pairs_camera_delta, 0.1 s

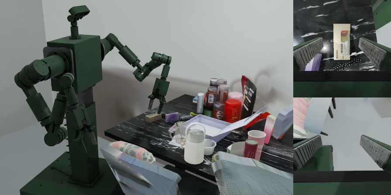R -267 246 1523, 29 93 22, -36 32 -88, 85. L 47 91 2073, -27 96 12, -62 -27 74, 82. Camera 854, 0 -94 -34

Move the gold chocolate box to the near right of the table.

L: position x=-1 y=+13 z=+4 grip=-12
